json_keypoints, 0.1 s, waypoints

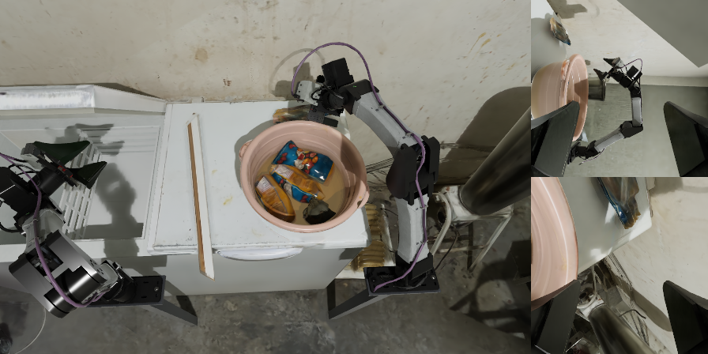R 530 -233 530, 59 14 -79, 79 -27 55, 86. L 296 441 637, 84 -55 -1, 3 3 100, 87. Camera -172 21 1338, 48 -3 -88, -4 -100 1
{"right": {"points": [459.0, -249.7, 624.7, 488.3, -218.8, 500.6, 572.3, -247.7, 558.6]}, "left": {"points": [195.6, 507.1, 638.8, 297.7, 442.6, 690.6, 294.0, 439.7, 583.7]}}

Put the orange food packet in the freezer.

{"right": {"points": [418.6, -230.8, 651.2, 442.6, -194.6, 527.2, 526.3, -239.4, 576.5]}, "left": {"points": [200.9, 490.6, 634.4, 295.2, 415.9, 687.2, 293.5, 414.9, 580.2]}}
